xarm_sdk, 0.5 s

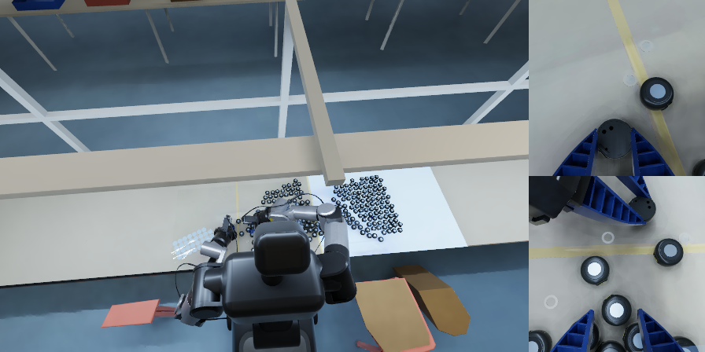R 338 88 40, 0 57 -82, 100 -2 -1, 36. L 362 206 17, 66 -18 -73, -27 -96 0, 25. Camera -95 21 1420, 49 -3 -87, -8 -100 -1
right.set_servo_cartesian([338.3, 87.5, 39.5, -179.6, -34.5, 88.9])
right.set_gripper_position(299)
left.set_servo_cartesian([362.0, 205.5, 17.5, -179.7, -43.1, -16.0])
left.set_gripper_position(204)

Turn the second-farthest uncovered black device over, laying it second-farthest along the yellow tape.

right.set_servo_cartesian([338.9, 89.0, 37.1, -180.0, -34.2, 89.4])
right.set_gripper_position(307)
left.set_servo_cartesian([362.4, 206.3, 14.5, -180.2, -43.1, -14.9])
left.set_gripper_position(165)
